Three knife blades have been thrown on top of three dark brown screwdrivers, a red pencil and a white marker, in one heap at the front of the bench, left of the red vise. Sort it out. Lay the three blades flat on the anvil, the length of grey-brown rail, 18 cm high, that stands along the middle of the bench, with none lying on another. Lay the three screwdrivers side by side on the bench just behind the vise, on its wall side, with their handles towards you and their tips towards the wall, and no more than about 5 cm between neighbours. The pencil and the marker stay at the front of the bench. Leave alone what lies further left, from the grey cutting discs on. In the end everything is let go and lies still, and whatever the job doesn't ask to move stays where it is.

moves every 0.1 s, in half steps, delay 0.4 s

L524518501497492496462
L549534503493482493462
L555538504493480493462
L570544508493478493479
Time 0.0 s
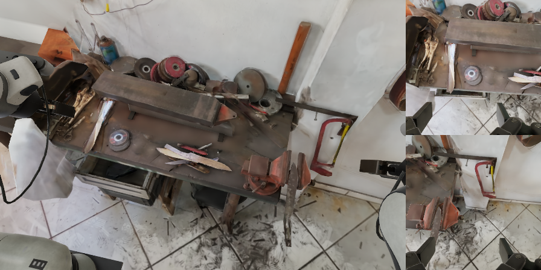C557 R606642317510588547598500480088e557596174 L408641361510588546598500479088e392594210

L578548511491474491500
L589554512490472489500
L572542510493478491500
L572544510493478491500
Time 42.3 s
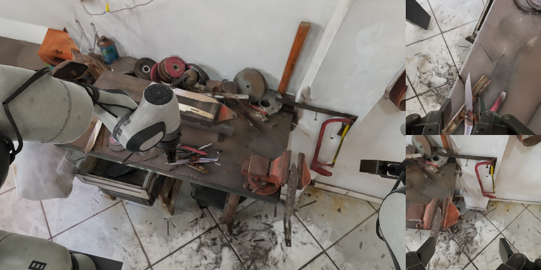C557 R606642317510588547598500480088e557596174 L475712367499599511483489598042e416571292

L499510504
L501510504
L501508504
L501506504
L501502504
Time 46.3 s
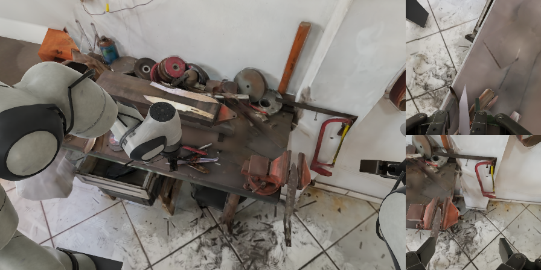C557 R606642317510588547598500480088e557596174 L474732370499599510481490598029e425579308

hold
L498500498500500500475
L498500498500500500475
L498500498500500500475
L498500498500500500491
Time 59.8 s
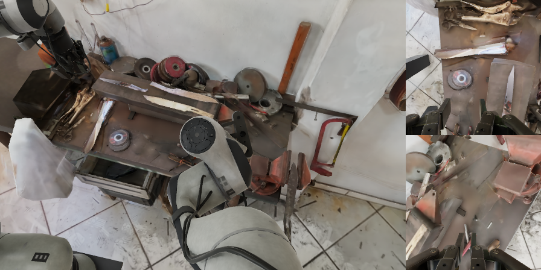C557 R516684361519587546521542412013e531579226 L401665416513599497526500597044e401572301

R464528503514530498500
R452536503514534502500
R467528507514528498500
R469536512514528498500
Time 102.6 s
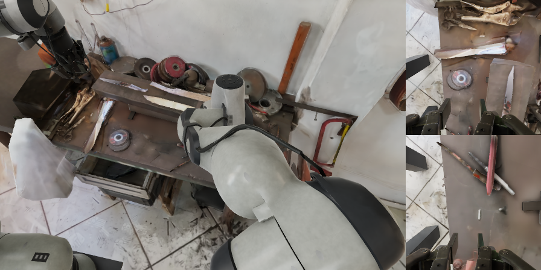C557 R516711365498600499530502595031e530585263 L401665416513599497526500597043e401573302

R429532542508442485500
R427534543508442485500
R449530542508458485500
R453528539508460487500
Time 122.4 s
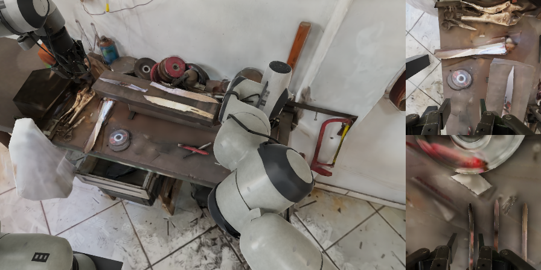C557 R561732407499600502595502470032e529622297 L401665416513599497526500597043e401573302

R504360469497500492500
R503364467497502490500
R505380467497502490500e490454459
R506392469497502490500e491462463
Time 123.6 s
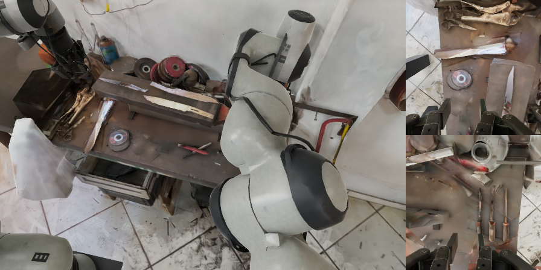C557 R558689403494600503596506472032e529603286 L401665416513599497526500597043e401573302

R505496505501500494500
R507498507
R507500507
R505502507
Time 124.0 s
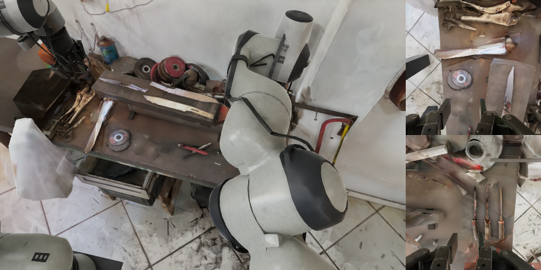C557 R559689401498600501596502471032e529603286 L401665416513599497526500597043e401573302

R505504505
R503504506
R503504506
R501502506
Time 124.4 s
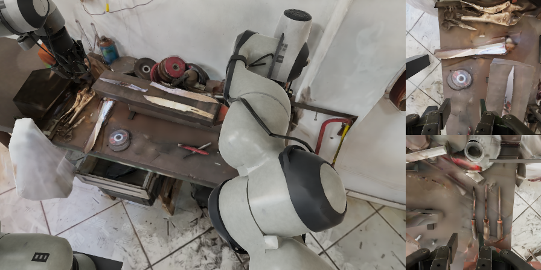C557 R559688401499600501596501471032e529603285 L401665416513599497526500597043e401573302

R501500506
R499500504
R499498504
hold
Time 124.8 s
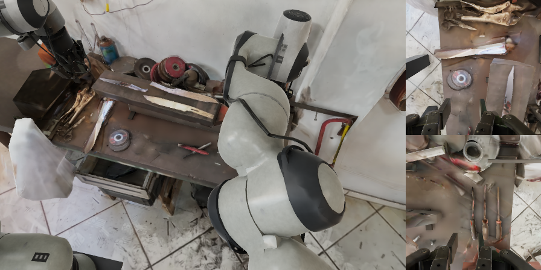C557 R560689401500600501596500471032e528603286 L401665416513599497526500597043e401573302

hold
hold
hold
hold
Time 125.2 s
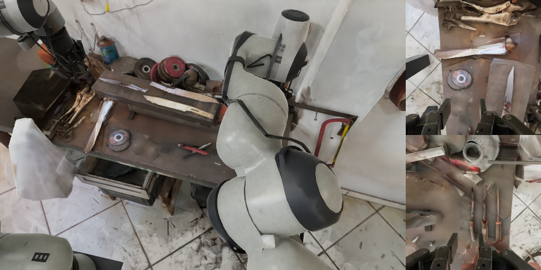C557 R560689402501600501596499471032e528604286 L401665416513599497526500597043e401573302

hold
hold
hold
hold
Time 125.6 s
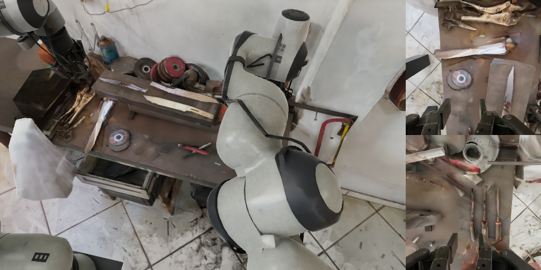C557 R560688402501600501596499471032e528604286 L401665416513599497526500597043e401573302

hold
hold
hold
hold
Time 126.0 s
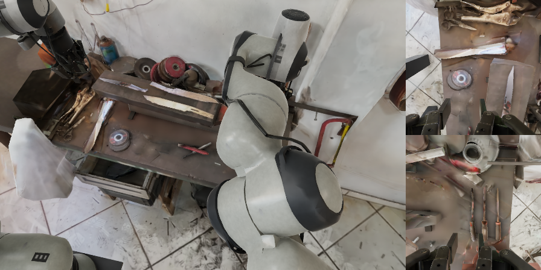C557 R560688402501600502596499471032e528604286 L401665416513599497526500597043e401573302

hold
hold
hold
hold
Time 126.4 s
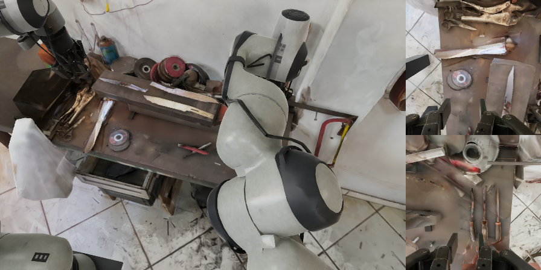C557 R560688402501600502596499471032e528604286 L401665416513599497526500597043e401573302

done
